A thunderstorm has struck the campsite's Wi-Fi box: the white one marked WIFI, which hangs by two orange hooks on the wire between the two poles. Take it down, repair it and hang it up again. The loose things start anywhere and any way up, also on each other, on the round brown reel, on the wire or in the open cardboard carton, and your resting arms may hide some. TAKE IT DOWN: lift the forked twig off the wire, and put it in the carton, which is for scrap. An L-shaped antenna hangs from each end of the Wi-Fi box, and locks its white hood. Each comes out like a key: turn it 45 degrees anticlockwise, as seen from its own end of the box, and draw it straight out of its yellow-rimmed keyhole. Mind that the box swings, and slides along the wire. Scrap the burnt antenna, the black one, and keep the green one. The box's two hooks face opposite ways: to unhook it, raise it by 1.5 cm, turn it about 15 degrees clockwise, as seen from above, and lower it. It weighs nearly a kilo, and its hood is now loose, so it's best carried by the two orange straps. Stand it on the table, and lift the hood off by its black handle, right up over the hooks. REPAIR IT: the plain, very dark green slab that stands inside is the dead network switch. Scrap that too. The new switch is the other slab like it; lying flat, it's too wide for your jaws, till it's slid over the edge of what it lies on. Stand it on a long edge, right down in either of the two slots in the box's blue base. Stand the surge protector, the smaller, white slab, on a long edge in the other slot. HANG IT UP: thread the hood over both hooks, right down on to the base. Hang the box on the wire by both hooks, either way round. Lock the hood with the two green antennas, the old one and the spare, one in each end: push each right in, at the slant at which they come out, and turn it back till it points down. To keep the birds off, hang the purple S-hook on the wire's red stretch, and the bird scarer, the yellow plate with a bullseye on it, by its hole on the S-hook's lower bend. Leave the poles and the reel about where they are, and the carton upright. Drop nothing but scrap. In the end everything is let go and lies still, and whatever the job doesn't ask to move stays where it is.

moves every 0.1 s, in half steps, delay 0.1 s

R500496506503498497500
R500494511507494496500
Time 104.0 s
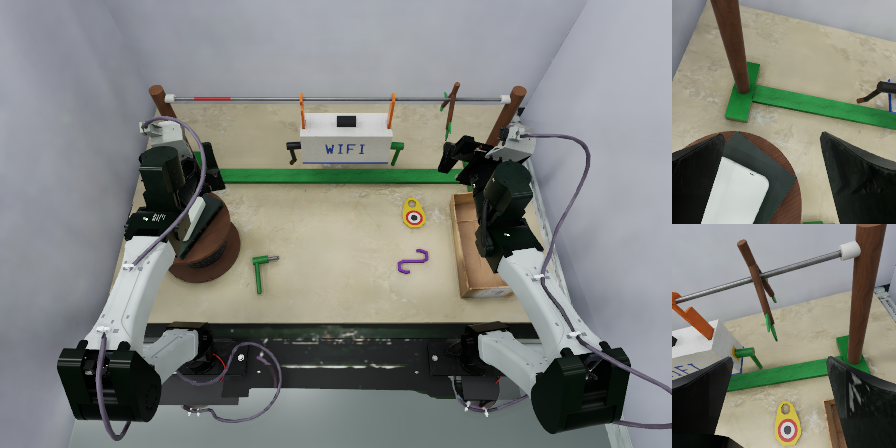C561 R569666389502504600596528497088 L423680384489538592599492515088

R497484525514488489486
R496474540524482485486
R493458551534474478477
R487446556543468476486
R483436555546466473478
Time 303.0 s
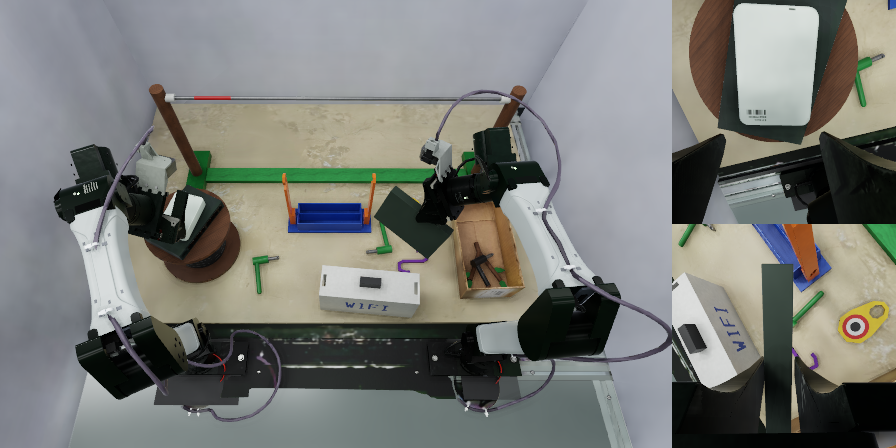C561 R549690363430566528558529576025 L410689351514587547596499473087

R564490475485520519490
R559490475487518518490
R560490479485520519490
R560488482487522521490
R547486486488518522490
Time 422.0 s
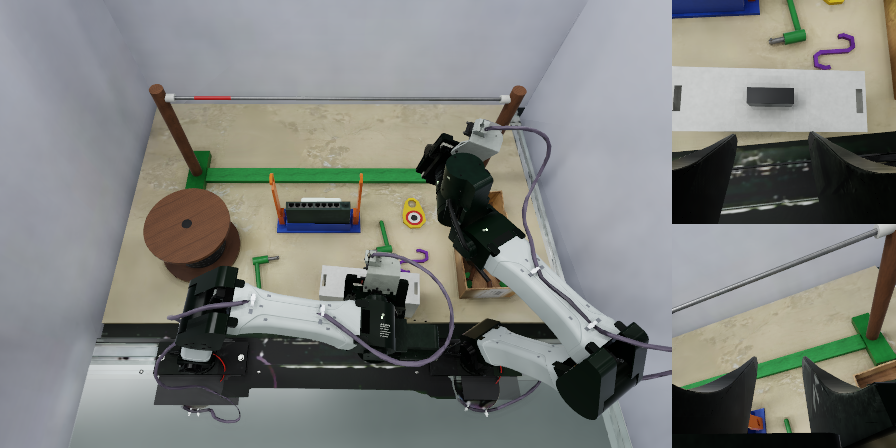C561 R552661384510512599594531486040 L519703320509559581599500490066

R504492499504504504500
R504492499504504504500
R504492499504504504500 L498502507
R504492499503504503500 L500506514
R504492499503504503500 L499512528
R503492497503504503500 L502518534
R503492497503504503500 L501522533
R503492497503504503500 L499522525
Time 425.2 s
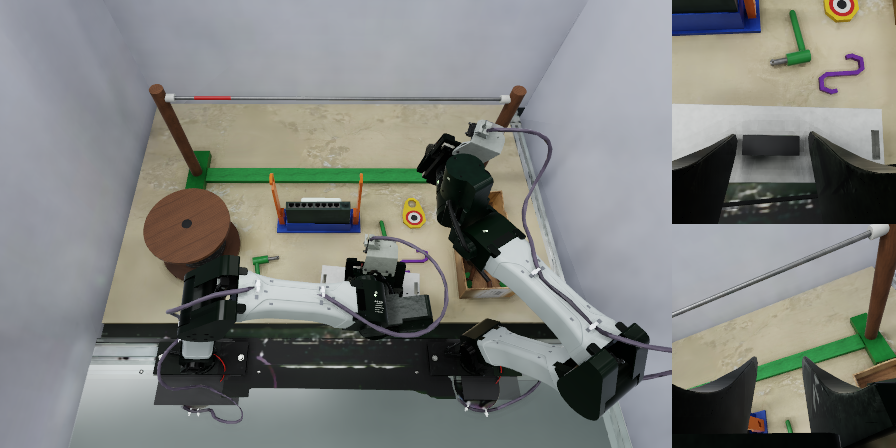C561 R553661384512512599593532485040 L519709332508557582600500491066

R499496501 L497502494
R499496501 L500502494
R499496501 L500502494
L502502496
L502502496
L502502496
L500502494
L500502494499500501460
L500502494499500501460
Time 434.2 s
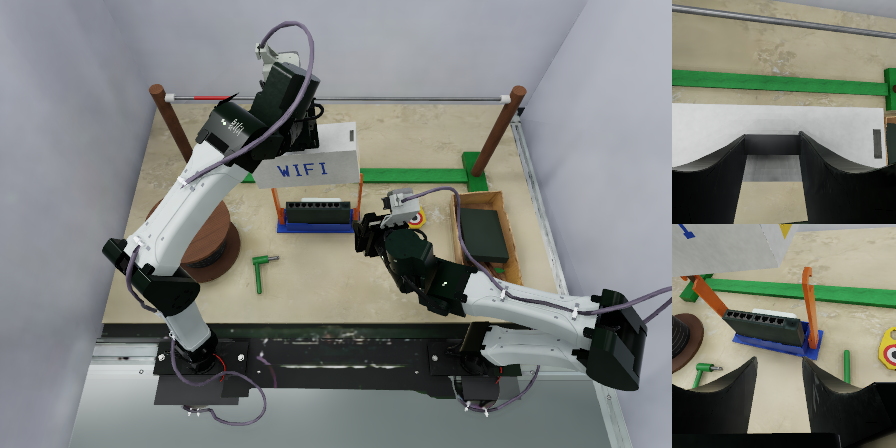C561 R514687357463521590592524532040 L481650384509558581599487499046

R507528496497500494500 L507498507
R507528496497500494500 L507498507
R507524496497500494500 L507498507
R504516499 L507498507
R501506499 L507498507
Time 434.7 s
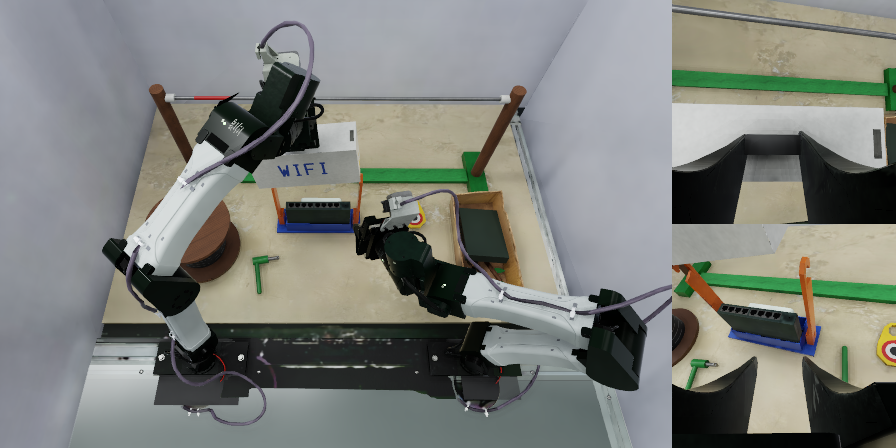C561 R515690356463523590592522532040 L481650384509558581599486499046

L507498507
L507498507
L506498506
L506500506
L506500506
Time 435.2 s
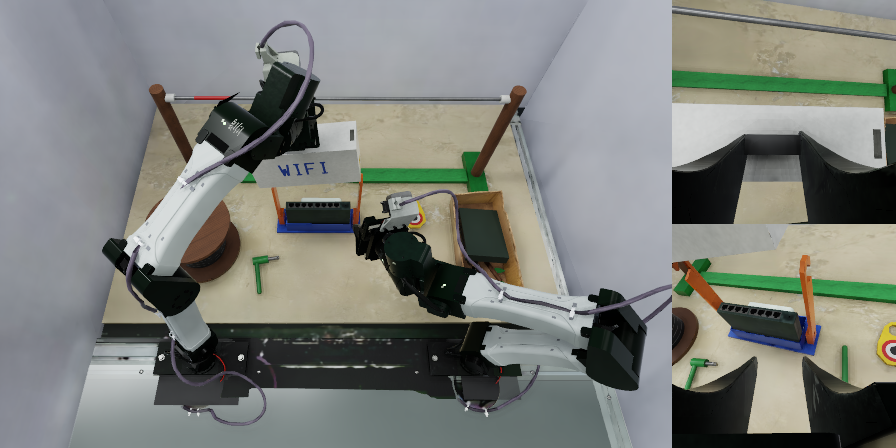C561 R515690356463523590592522532040 L482650384509558581599486499046

L506500506
L506500506
L504500504
L504500504
L504500504
L504500504
L504500504
L504500504
L504504504
L506506503
L506514503
L503520500500498503490
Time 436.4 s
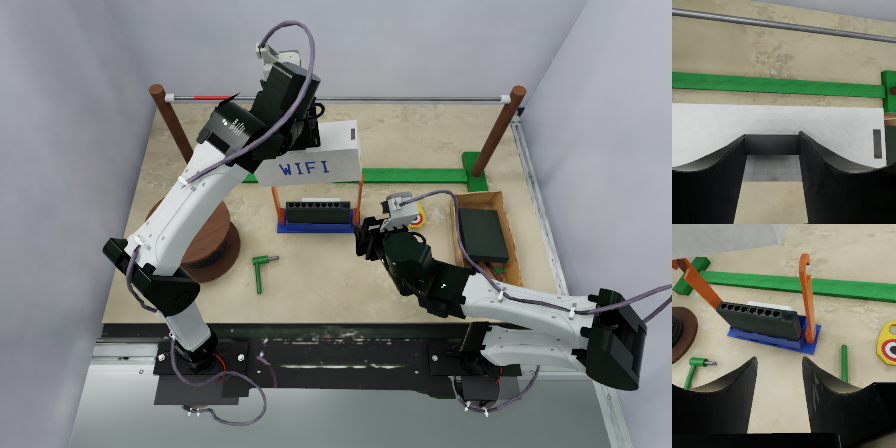C561 R515690356463523590592522532040 L482651384509558581599486499046

L501520499
L500516497
L497508497
L496502496506498497490
L496498496507498496490
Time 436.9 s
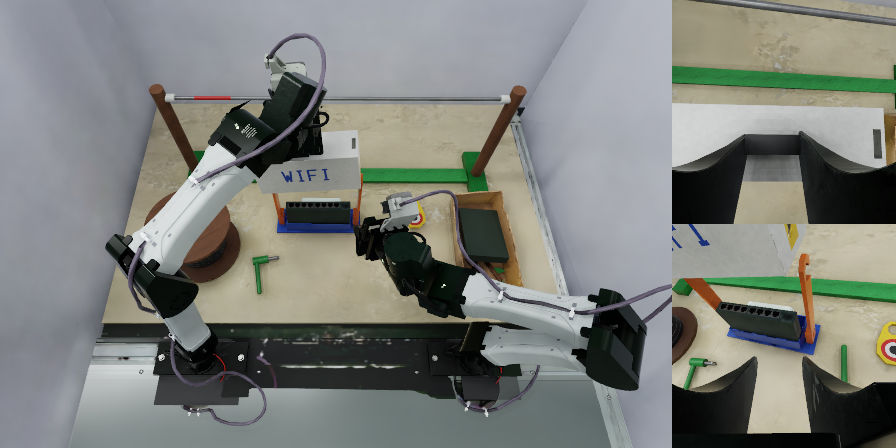C561 R515690356463523590592522532040 L483658385508560579599488499046

L497498497507498496490
L497498497506498497490
L500496497
L499492499
L499490496
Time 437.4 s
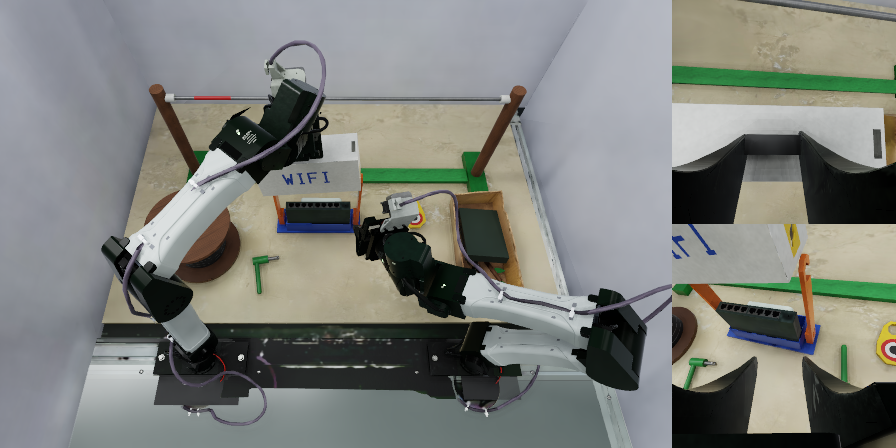C561 R515690356463523590592522532040 L483660385508559580599487499046

L499488496
L502488493
L507490493
L513490493
L520490495
L526490498
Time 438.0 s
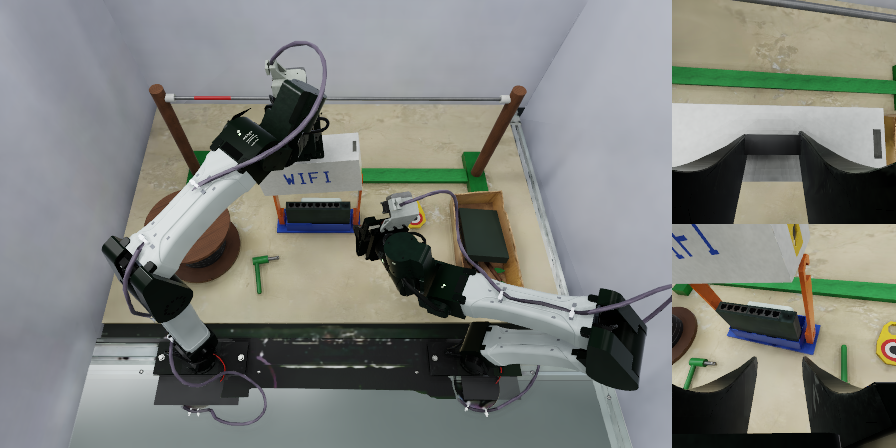C561 R515690356463523590592522532040 L484660385509559580599487498046

L527494499503496503490
L525500503503496506490
L527508502501496510490
L527512499501496513490
L527514499501498513490
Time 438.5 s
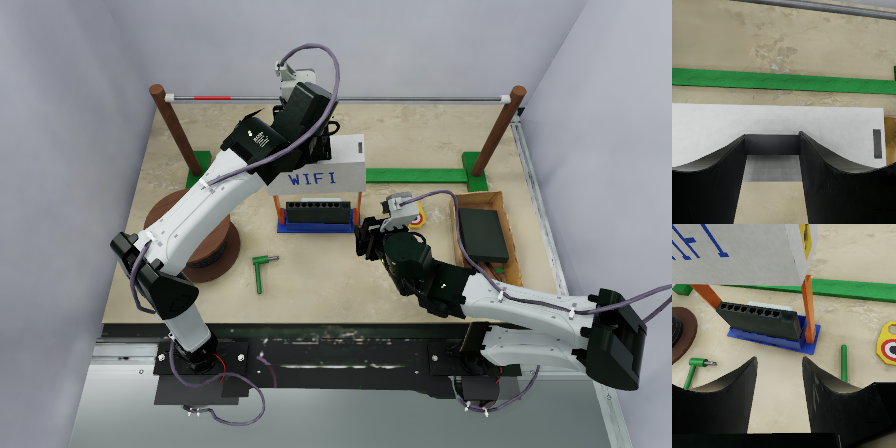C561 R515690356463523590592522532040 L487660385505559581600492499046

L528516498501498513490
L526520498501500513490
L524524496500500511490
L520534498500500508490
L517548498500500506490
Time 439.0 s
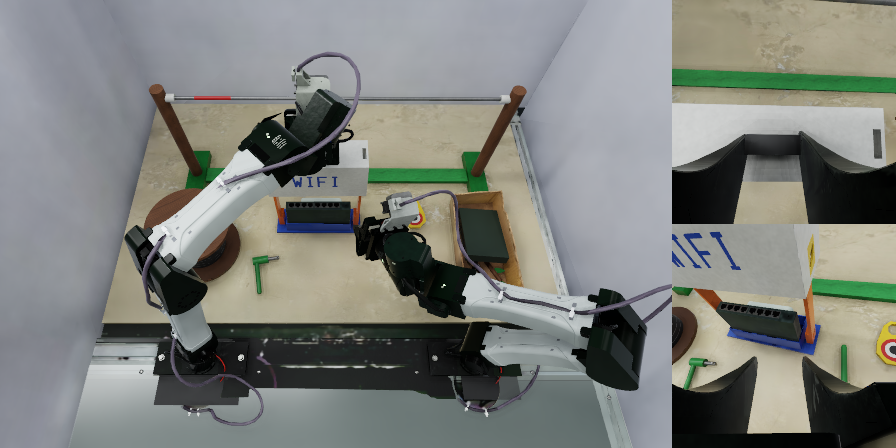C561 R515690356463523590592522532040 L489663385501558581600498500046

L514560498
L513554496
L509528495
L507506496509500495490
L506496494509500492490
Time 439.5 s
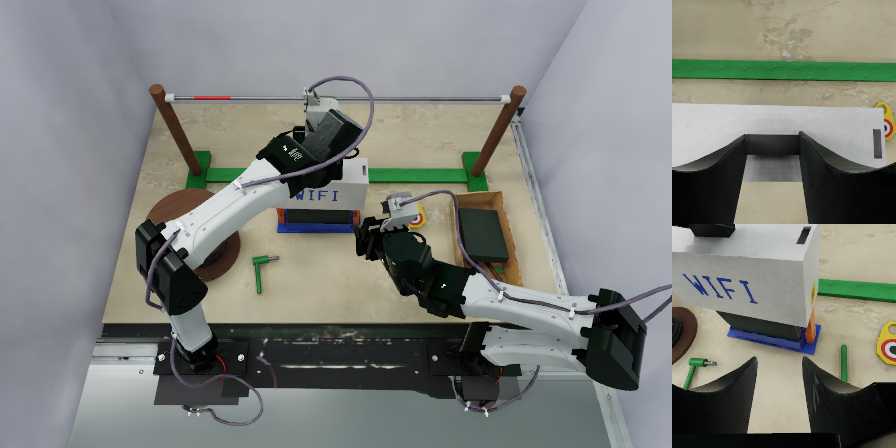C561 R515690356463523590592522532040 L490677385498561579600504500046

L504494493507500493490
L506498494506500494490
L506500494504500496490
L506502494
L504502493504500496490
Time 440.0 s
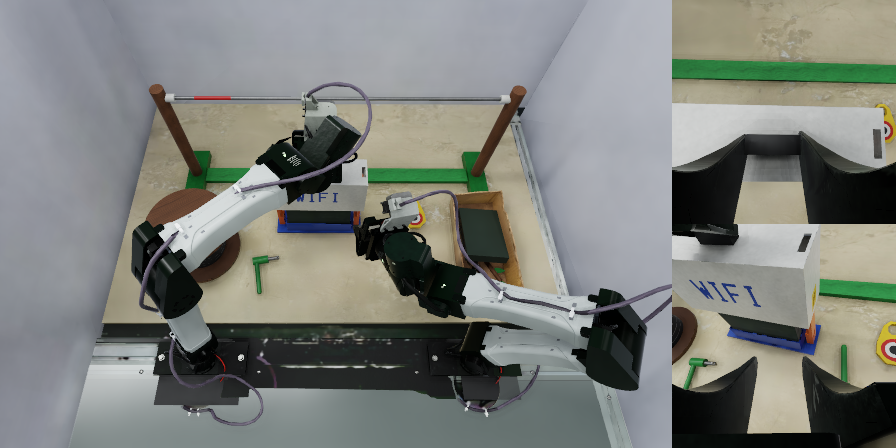C561 R515690356463523590592522532040 L490678385499560580600503500046

L504498493504500496490
L504492493504500496490
L504486493504502496490
L504486493504502496490
L506486492504502496490
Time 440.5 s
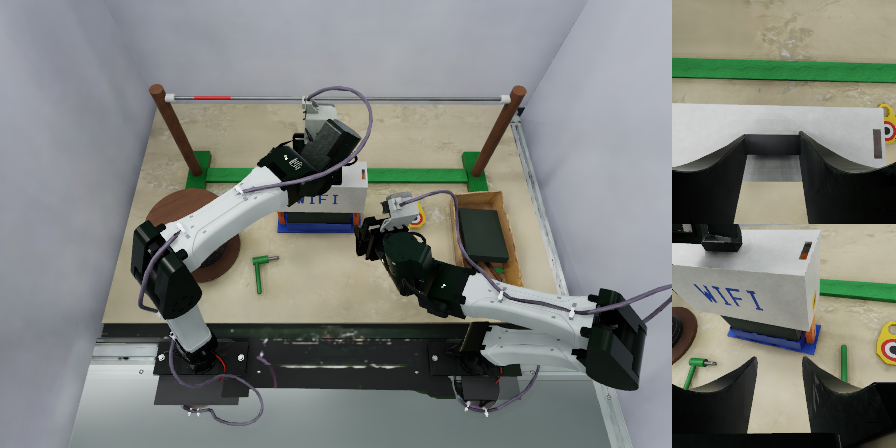C561 R515690356463523590592522532040 L490680385499560580600502500046

L506486492
L504486493
L504486493
L506486492
L506486492
L504486493
L504486493
L506486492
L506486492
L506486492
L504486493
L504486493
L504486493
L504488493
L504490493
L504490493
L504490493
L504490493
L504490493
L504490493
L504492493
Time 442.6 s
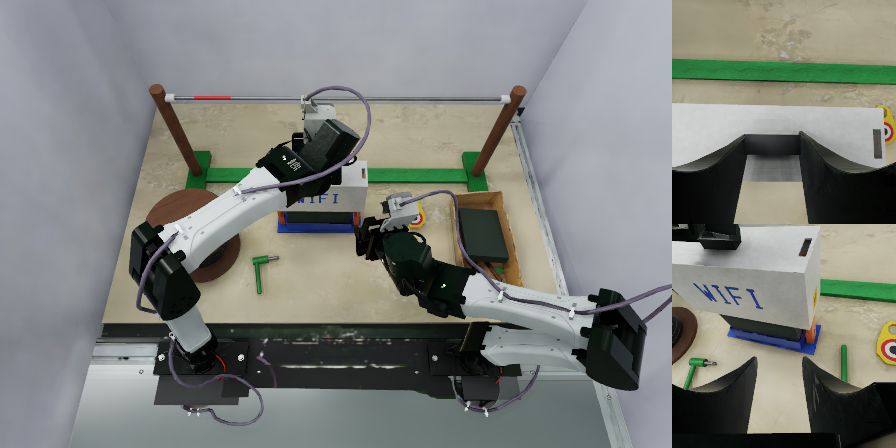C561 R515690356463523590592522532040 L490679385499559581600501500046

L504494493
L504498496
L504500499
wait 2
L501506501
L500510503497500500490
L500516506494500500490
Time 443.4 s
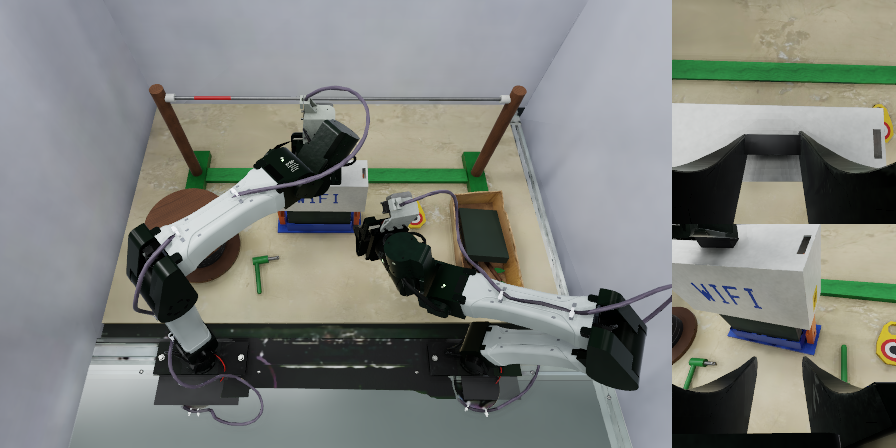C561 R515690356463523590592522532040 L490678384500559581600501499046

L498520507492500500490
L497522508492500500490
L498528510492502500490
L501534507490502501490
L500536508490502501490
L501538507490502501490
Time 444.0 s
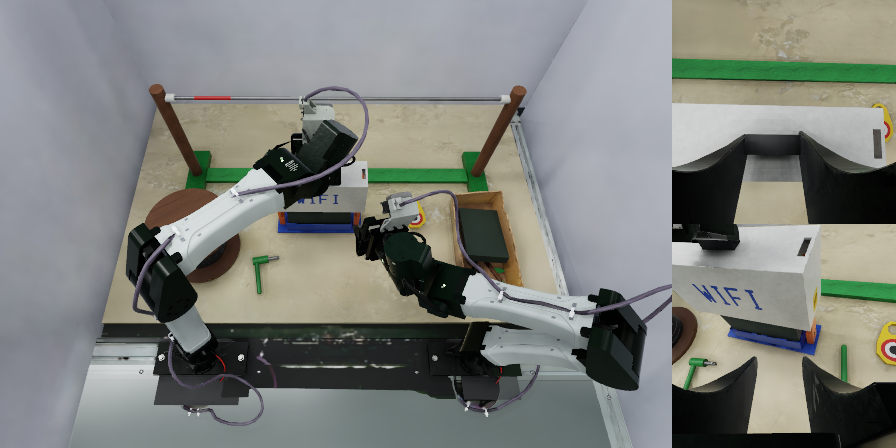C561 R515690356463523590592522532040 L490679384501560580600500499046

L500540508493500501490
L500542508493500501490
L500540508493500501490
L500536508
L501538507
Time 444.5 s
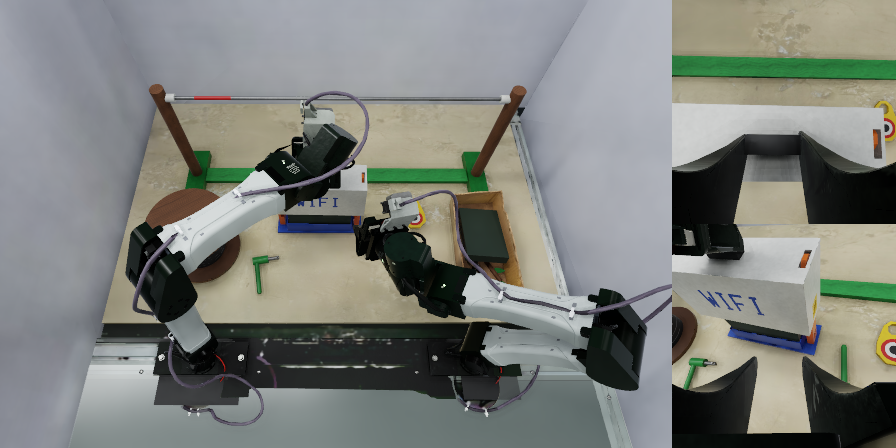C561 R515690356463523590592522532040 L490682385501560580600501499046

L500500500500500500490
L500500500
L499494501
L496494504
L496500504
L493506504499498499490
L493506504
L493512504
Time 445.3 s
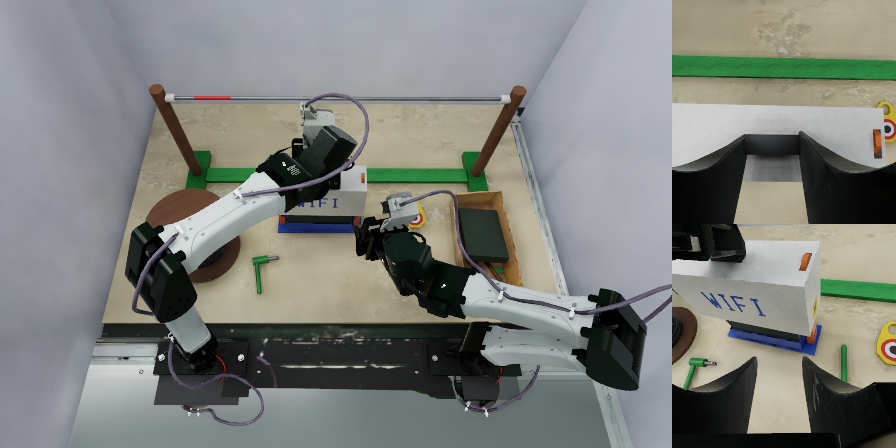C561 R515690356463523590592522532040 L489683385501560580600500499046

L493518504
L493520504
L493524504
L494528503
L494530503499498501490
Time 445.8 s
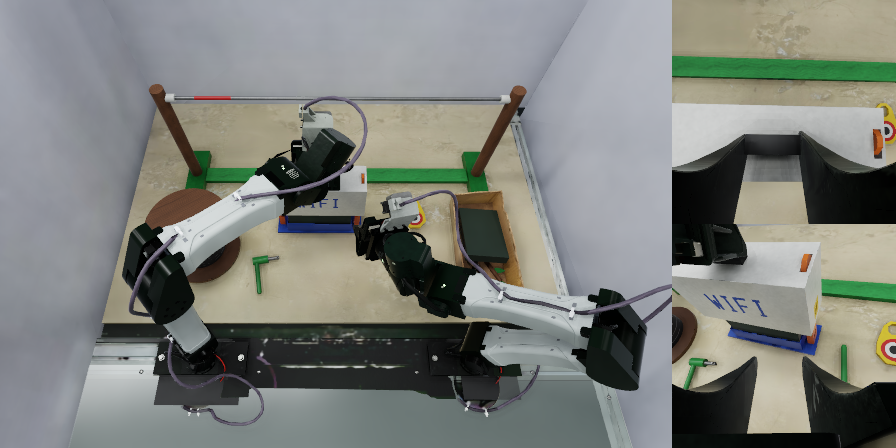C561 R515690356463523590592522532040 L490685385502558581600499499046

L494534503
L491534503
L491526503
L491524503
L493522504
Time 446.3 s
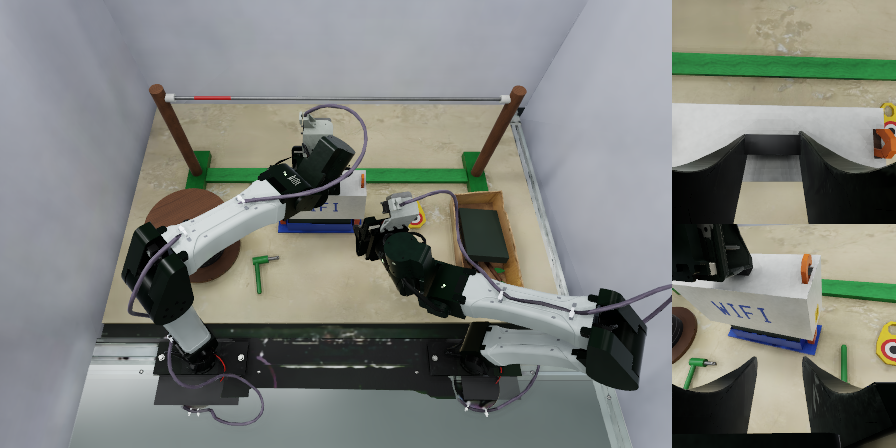C561 R515690356463523590592522532040 L490689385501559581600499499046

L491522503
L491524503
L490526504
L490524504
L490524504
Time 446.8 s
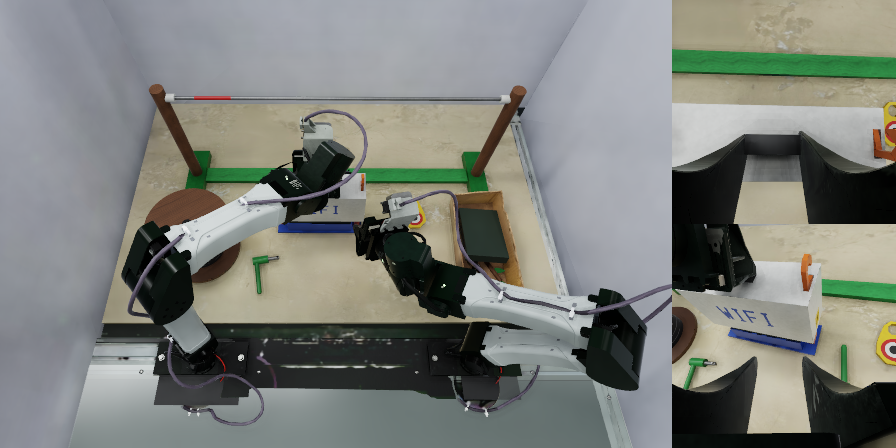C561 R515690356463523590592522532040 L490693385501558581600499499046

L491524503
L491524503
L491524503
L490526504
L490526504
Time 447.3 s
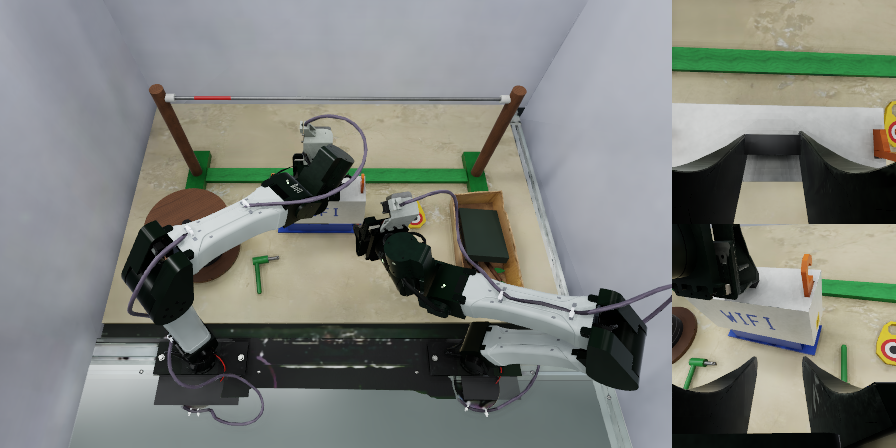C561 R515690356463523590592522532040 L490695385502558581600498499046

L490528504
L490530504
L491528503
L490530504
L491532503494498503490
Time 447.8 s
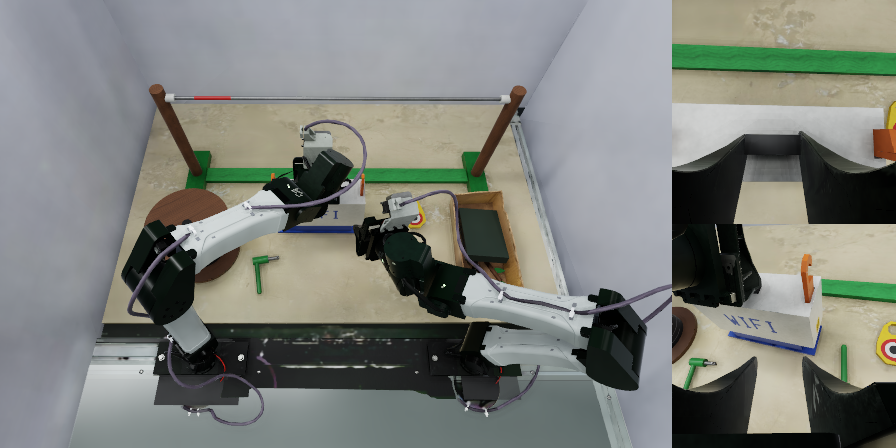C561 R515690356463523590592522532040 L490698385502558582600498499046

L490532504494498503490
L493532504
L493536504
L494538503496500504490
L494540503
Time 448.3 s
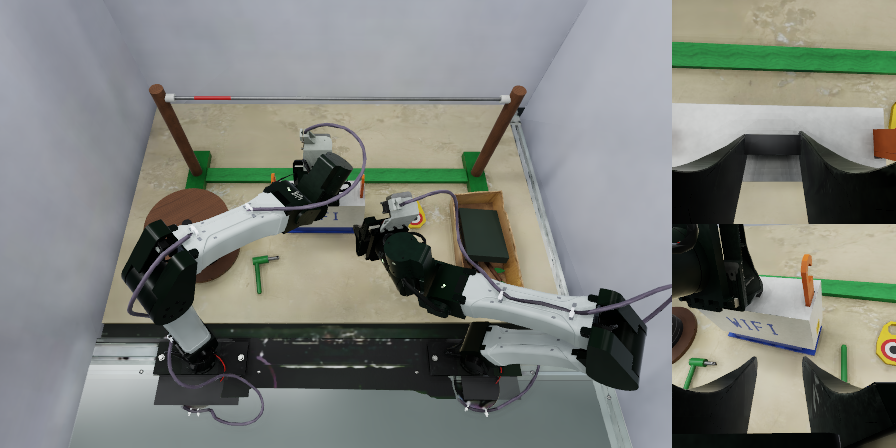C561 R515690356463523590592522532040 L489700385502558582600498499046

L493542504
L493538504
L493540504496498504490
L494542506
L494542506496498504490
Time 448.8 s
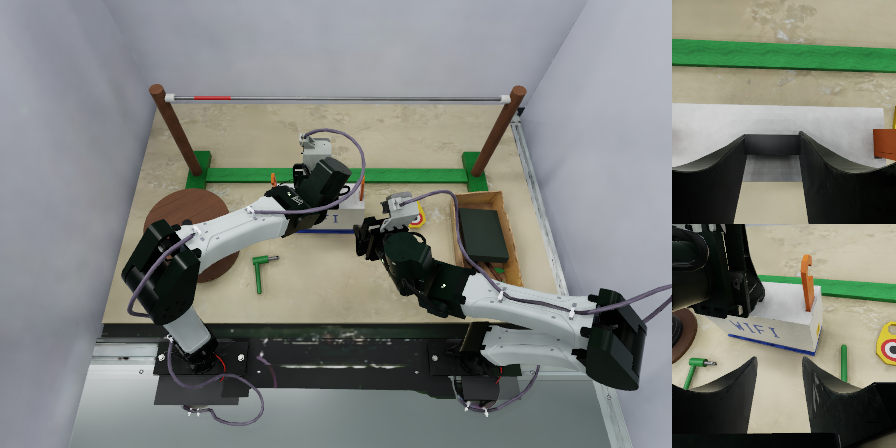C561 R515690356463523590592522532040 L489703385503557582600497499046

L493544507497498506490
L494546506497498506490
L493542507497498506490
L493536507496498507490
L491532508494498506490
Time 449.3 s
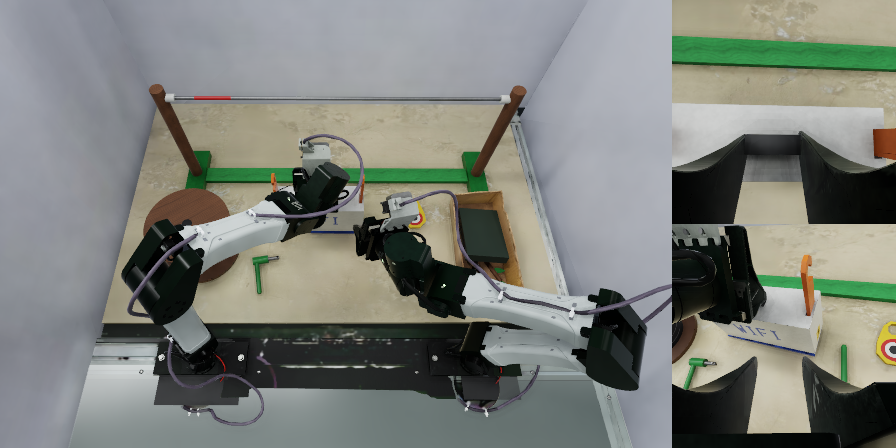C561 R515690356463523590592522532040 L489706385503556583600497499046

L493530507494498506490
L493530507494498506490
L494530506494498506490
L494530506494498506490
L493530507494498506490
L493530507494498506490
L493530507494498506490
L494530506494498506490
L494530506494498506490
L496528504494498506490
L496526504494498506490
L496526504494498506490
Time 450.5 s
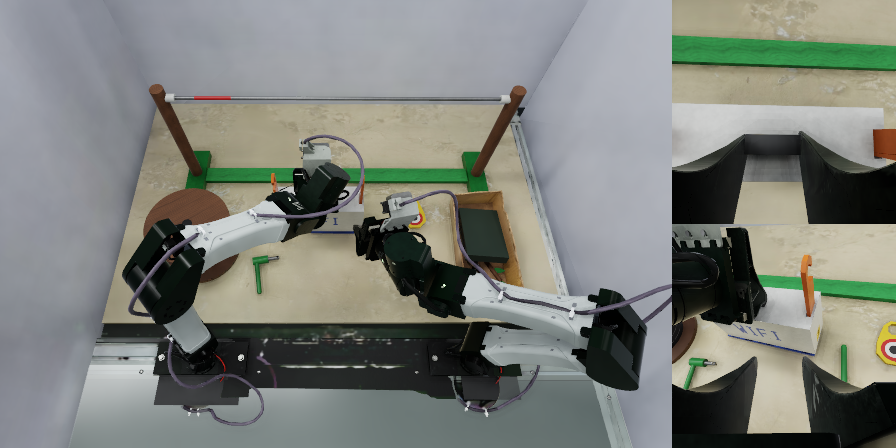C561 R515690356463523590592522532040 L489706385503556583600497498046

L496526504494498506490
L494526506494498506490
L494526506494498506490
L496526504494498506490
L500500500500500500490
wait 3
L497502503500500500521
L499502501500500500521
L500502500500500500520
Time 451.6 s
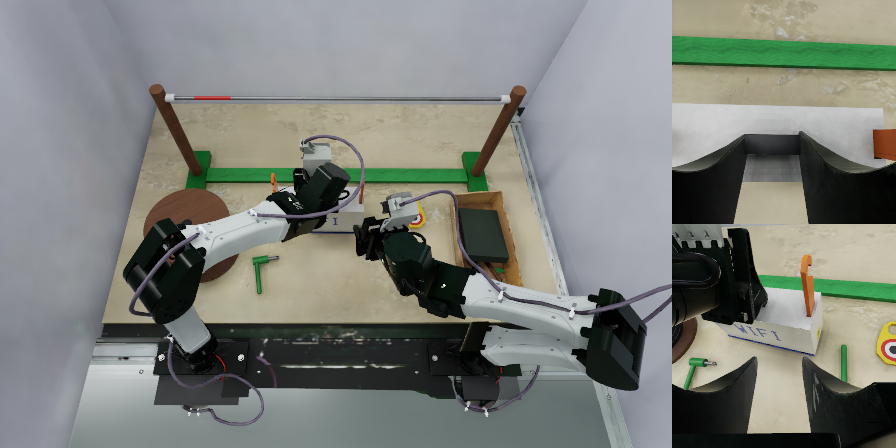C561 R515690356463523590592522532040 L490705386504555584600496498064

L494508494
L490512493494500506500
L489514491493500507500
L488514490493500507500
L488512484493500507500
L489506477493500507500
L487496460493500507500
L481486446493498507500
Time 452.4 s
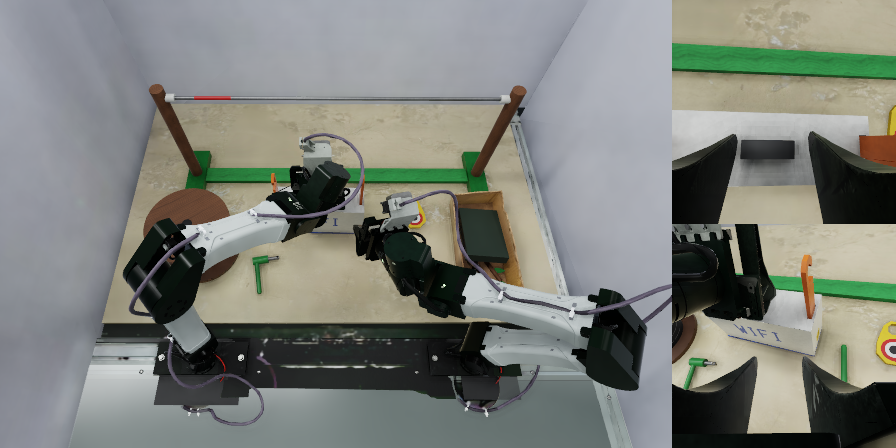C561 R515690356463523590592522532040 L491704386505553584600494498066

L472480433500498508500
L458486430505496511500
R501502504501502499500 L436504436518494513491
R500504508502506496500 L423516449528492515491
R500512520504516490500 L413520461539490512487
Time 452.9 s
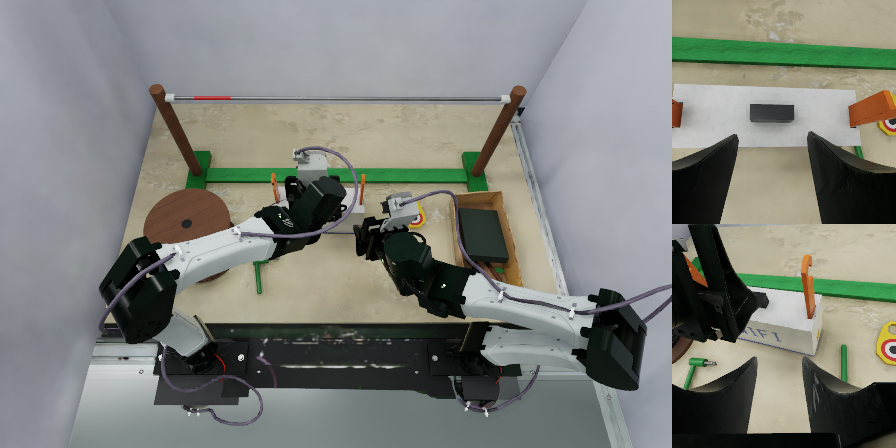C561 R515690356464523590592522531040 L487701374507547588600493496058

R499520531507526485500 L416510473548490512493
R498520541510534482500 L421500478554492510488
R500506550516540482500 L426492480558492508492
R500490558520542486500 L430488487558492508489
R500484558520540489500 L436482494554492507494
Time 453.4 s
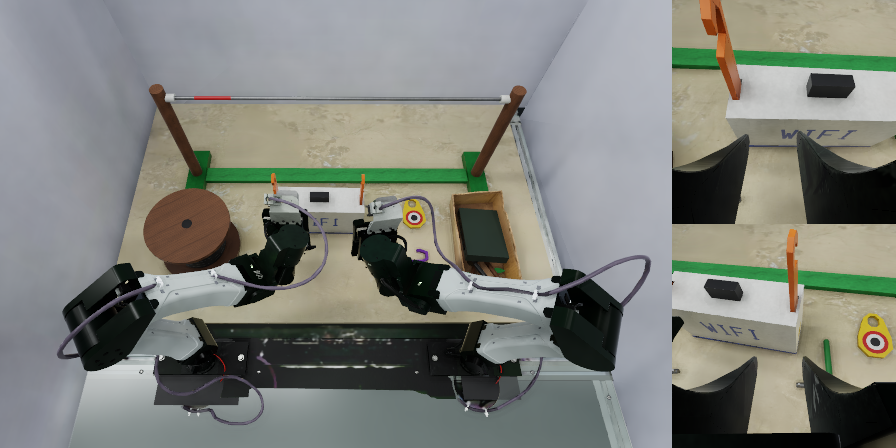C561 R516700362483526595599505516040 L472707368503520598600498497042

R502480545517532495500 L456474500542494504500
R503476544516524499500 L471476511531494504500
R503476541513518502500 L480480516520496503500
R500478541511514503500 L480494519513496507500
R502482540508512503500 L480508516505498511500
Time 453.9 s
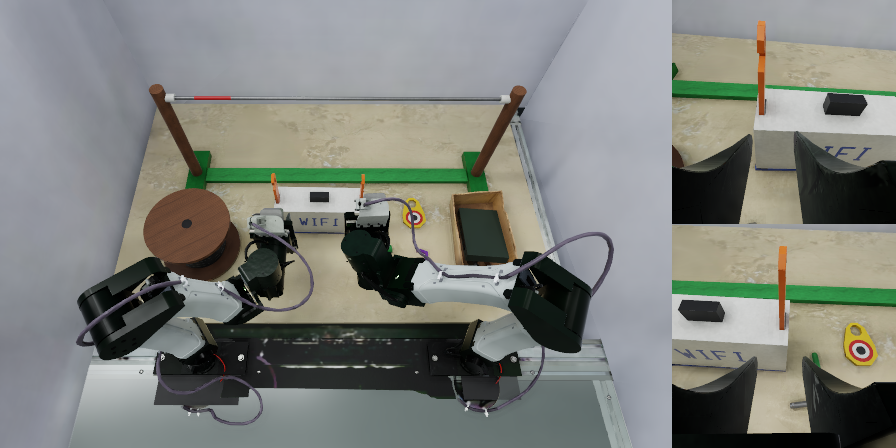C561 R515701368496521598600499504040 L466701370500498600600494500039

R501484535507510502500 L484518512502500514500
R498482532506508503500 L493524513498504516500
R496482531506506503500 L498524516495504515500
R496484531506504503500 L500526517494504517500
R496486528504504504500 L502526514493506515500
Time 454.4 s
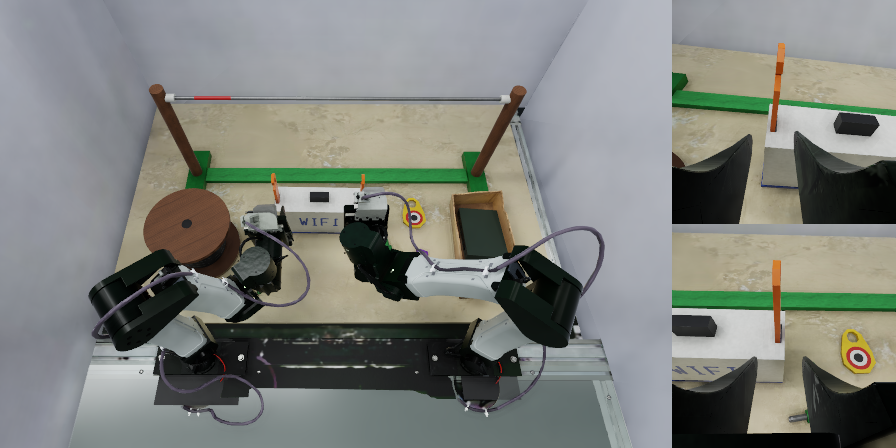C561 R516701372499520598600499501040 L464700372498494600600493502039

R494486522504502504500 L505526511493506515500
R491486517 L507522507493506515500
R490484512 L508522506493506515500
R490486512 L507524504493504515500
R490488512 L507524504493504515500
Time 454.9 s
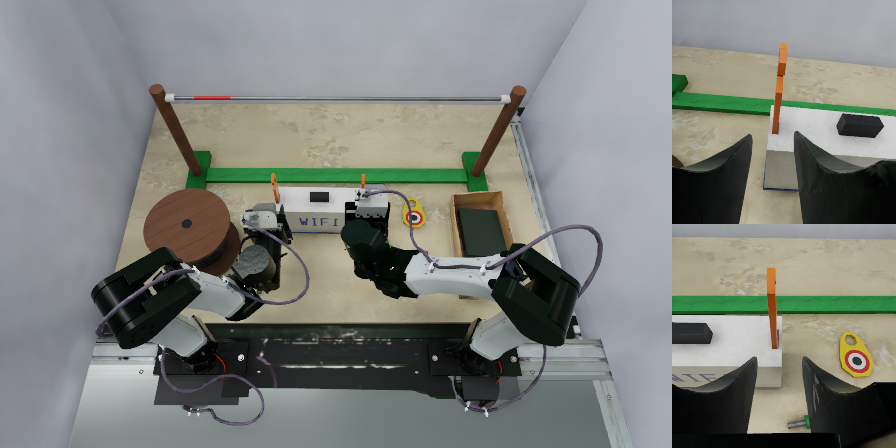C561 R517700373500519598600499500040 L464700373498493600600494501039

R490488512 L506524506491504514500
R490488512 L506524506491504514500
R490488512 L506522506491504514500
R490488512 L506522506491504514500
R491490511 L506522506491504514500
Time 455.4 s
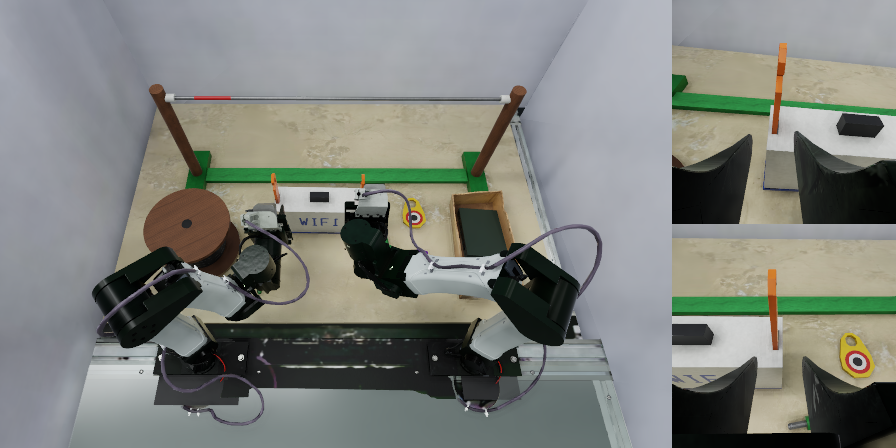C561 R516700374500518598600499500040 L464701373498493600600494501039

R496492507 L507522504491504514500
R497496503 L507522504491504514500
L506520506493504513500
L504518504493504513500
L504518504494504511500
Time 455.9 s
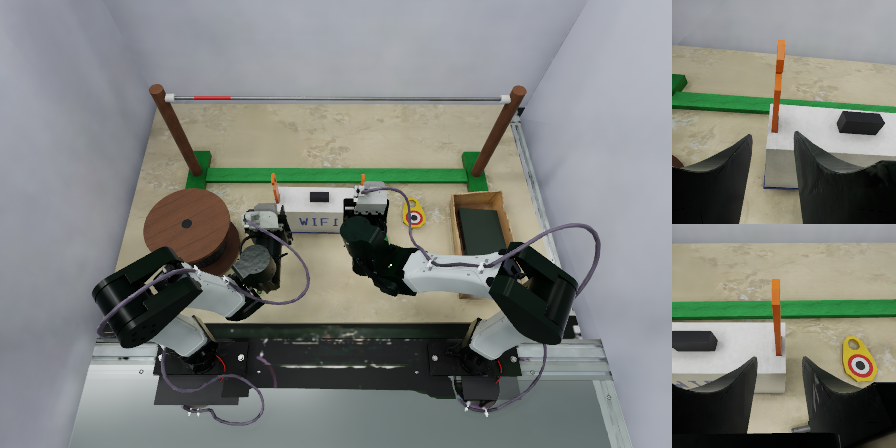C561 R516699374500518598600500500040 L464701373499494600600495501039

L504518504494502511500
L504518504494502511500
L504518504494502511500
L503518503494502511500
L503516503494502511500
L504516504494502511500
L504516504494502511500
L504516504494502511500
L504516504494502511500
L504516504494502511500
L503516503494502508500
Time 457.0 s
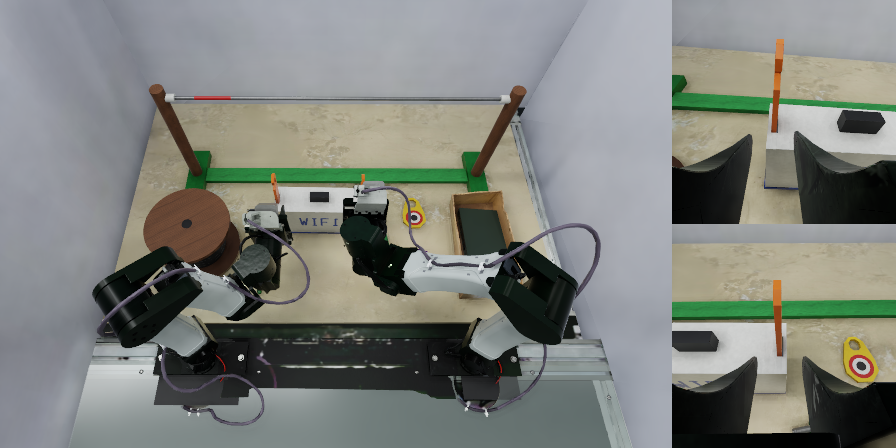C561 R515699374500518598600501500040 L464702373500495600600497500039

L503514503494502508500
L501510501496502504500
L501506501
hold
hold
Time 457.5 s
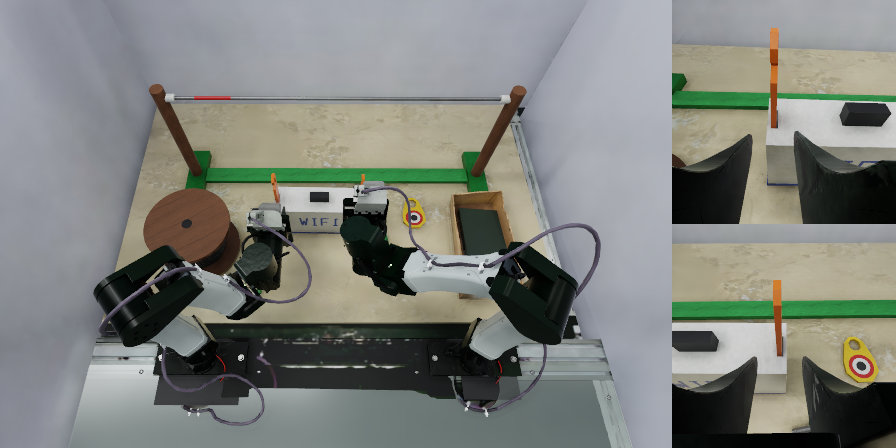C561 R515699374500518598600501500040 L464703374501497600600500499039

hold
hold
hold
hold
hold
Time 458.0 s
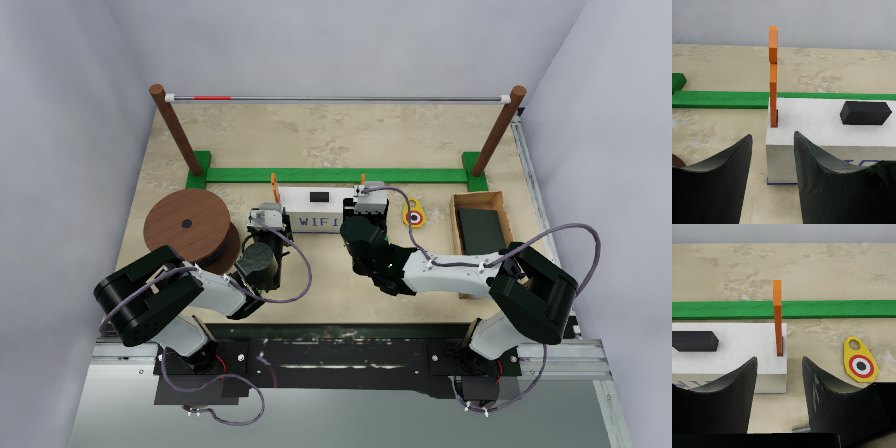C561 R515699374500518598600501500040 L465704374501497600600501499039

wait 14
R500502506 L498498504
R500502511 L498496510
R499506525 L497496525
R498512535501500499500 L498496535
R495514530 L501500530501502501500
R494516525 L506512527
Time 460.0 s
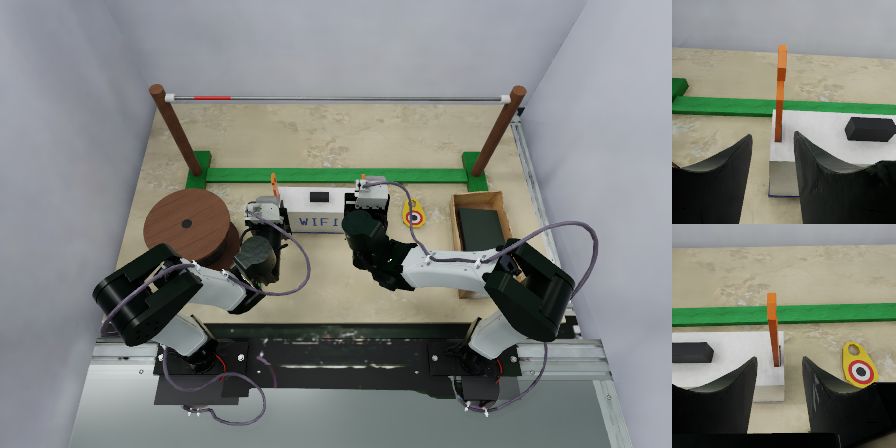C561 R516700379502518598600500498040 L463701378499495600600498501039

R490510521 L508518523498506504500
R491508522 L506512524
R492510521 L505502523
R493512515 L508502517
R493514513 L508506514
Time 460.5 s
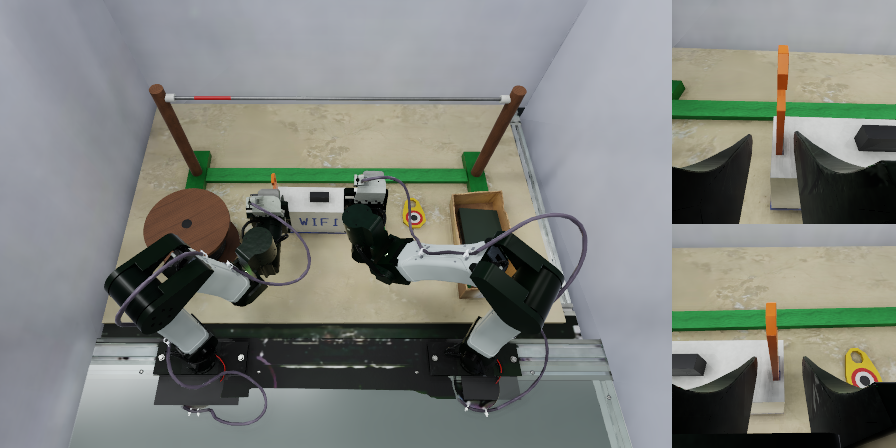C561 R516702383502517598600500498040 L463704383500497600600501500039

R493514513 L505510514
R494516511 L505510511
R496514507 L504508507
R494510503 L504502504
R494506500 L503498503
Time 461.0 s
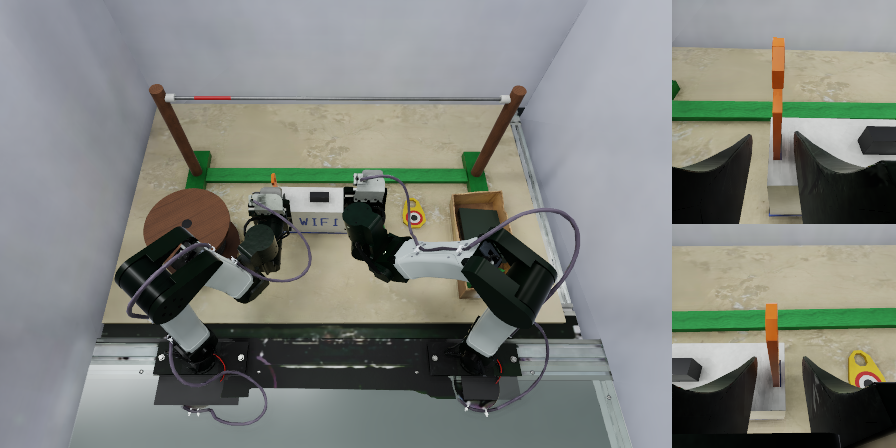C561 R516703385501517599600500499040 L464706384501498600600501499039

R496506501
R497508500
R497508500
R497508500
R497508500
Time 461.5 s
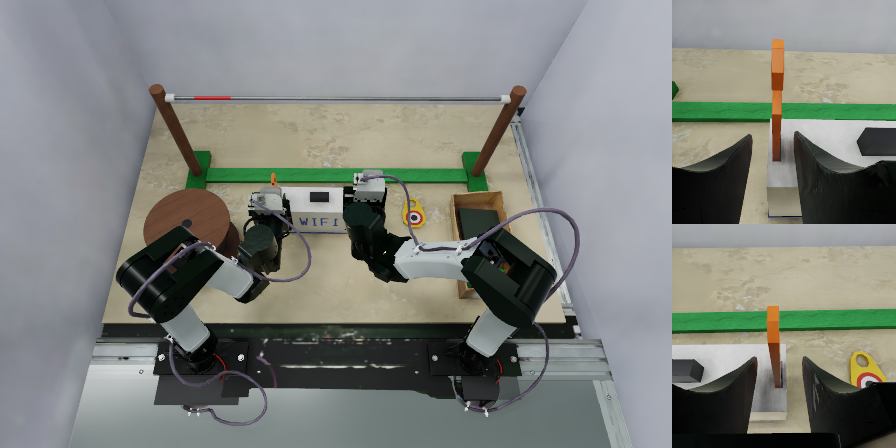C561 R516703385501517599600501499040 L464706384501497600600500499039

R497508500
R497508500
R499506499
hold
hold
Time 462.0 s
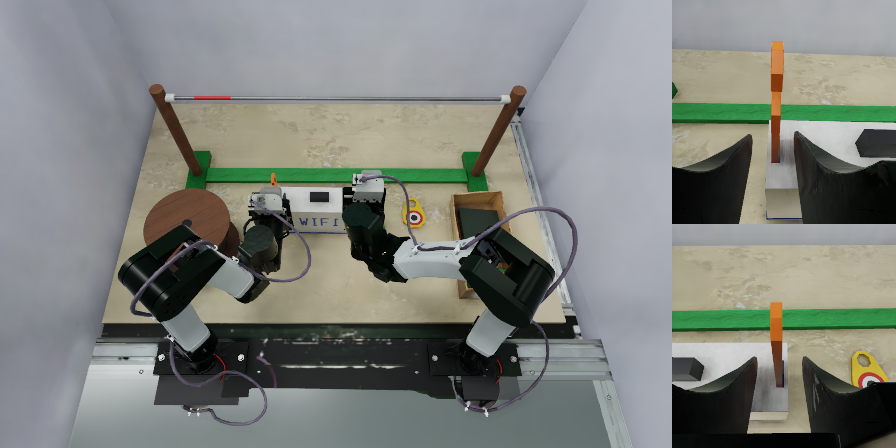C561 R515704385500517599600500500040 L464705385501496600600500499039

hold
R501502499499500499460 L500502500499500501461
R501502499499500499460 L500502500499500501461
R501502499499500499474 L500502500499500501475
R501502499499500499495 L499502499499498501495
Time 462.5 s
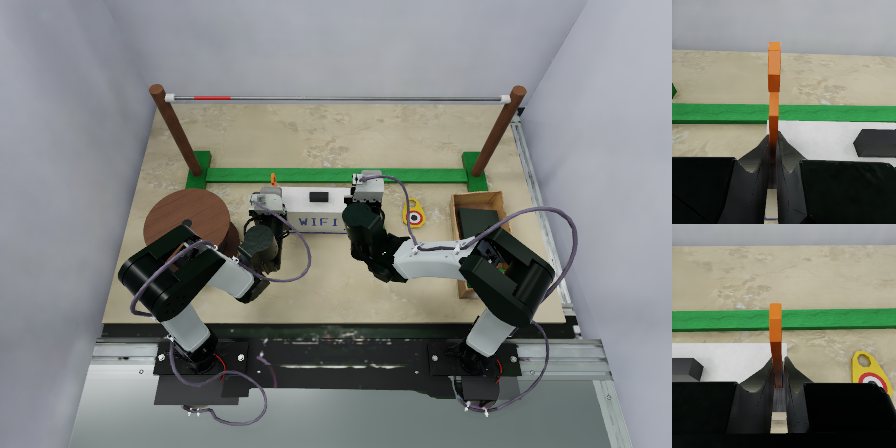C561 R515704385500517599600500500006 L464705385502496600600500498006

R501502499499500499495 L499502499499498501494
R501502499499500499495 L499502499500498500494
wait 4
R501490499 L499490499
R501478499 L499478499
R501454499 L499454499
R501432499 L499430499
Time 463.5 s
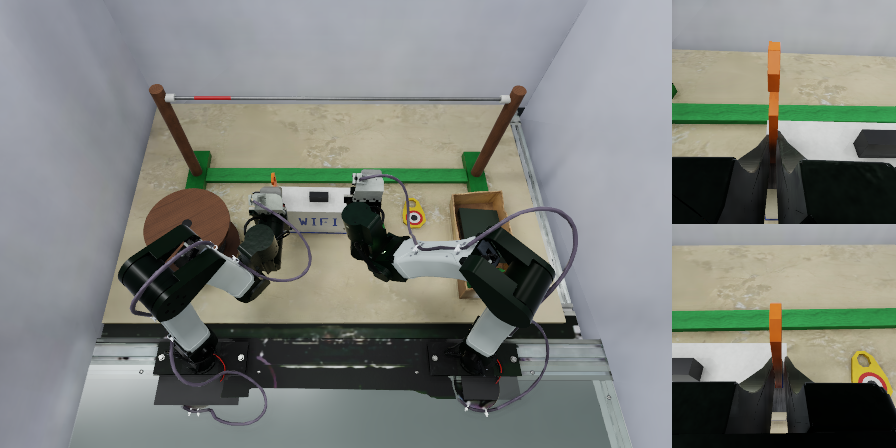C561 R515704385501519598600500499006 L464705385501497600600500499006

R503404500 L501406501
R508382503506502500495 L504382507506502500494
R521386516508506500495 L516386526508504500494
R530402526508508500495 L525400540508508500494
R543428539508512500495 L538426560508510500494
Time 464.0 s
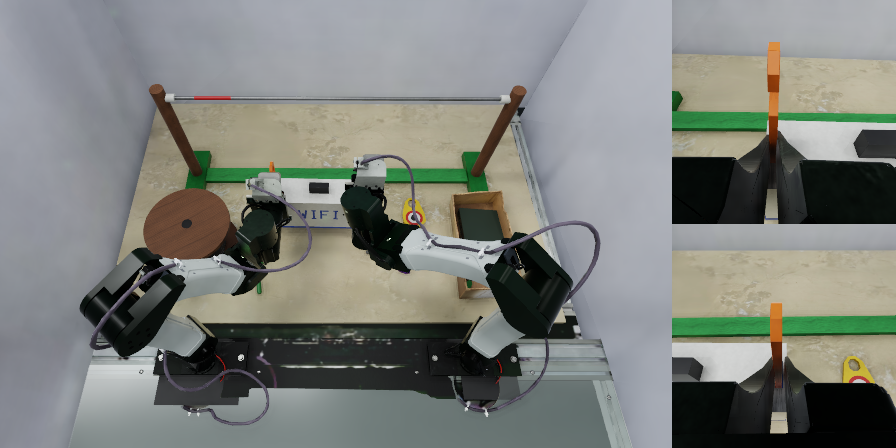C561 R517692386502522598600500499006 L466694387502501600600500498006

R551444548508514500495 L548442573508514500494
R546452542508512500495 L545452565510512499494
R544454543508512500495 L545454568513514499494
R540452548511512500495 L541450569513512499494
R533450549513510502495 L534446567514510500494
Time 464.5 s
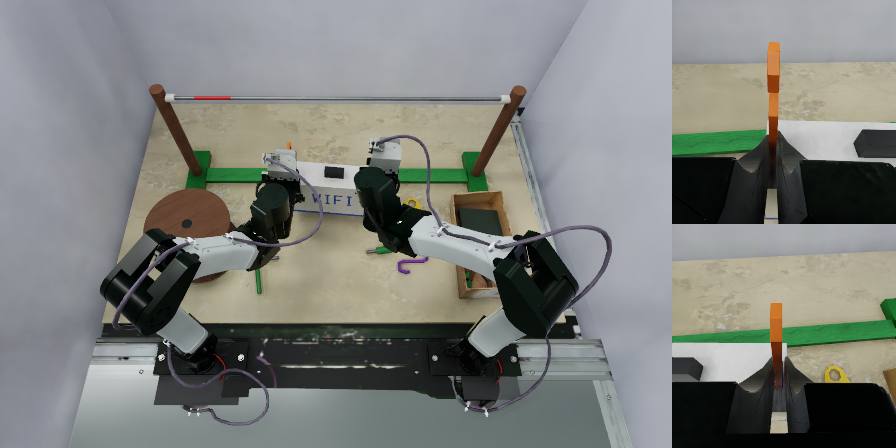C561 R526692394510524597600499490006 L476694398511504599599499489006

R531448556514510503495 L531444576516510502494
R527446560516512502495 L526442580516512502494
R517444550516510502495 L518440566517510500494
R509442553516510502495 L511438570517510500494
R503440550516510502495 L503436567517510500494
